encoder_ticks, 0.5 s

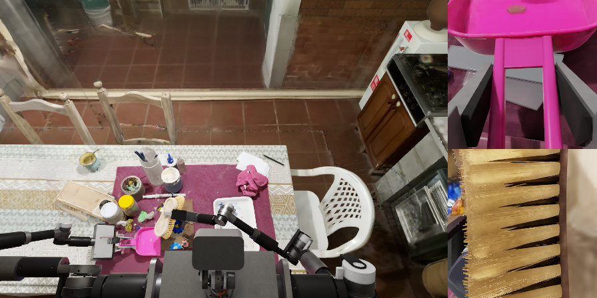R joints 129 -99 -144 -85 37 55 -120, 361 234 133, 28 80 -53, -17 58 79, 66. L joints -101 1 165 -111 -166 31 147, 253 441 43, 15 -76 -63, -99 -13 -7, 32. Camera -85 -9 1349, 56 0 -83, 0 -100 0
3515,927,404,1084,2473,2675,683,66,904,2064,3931,780,164,2402,3719,32

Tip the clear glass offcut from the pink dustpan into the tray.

3512,953,412,1062,2491,2673,677,54,902,2064,3932,777,164,2404,3719,22
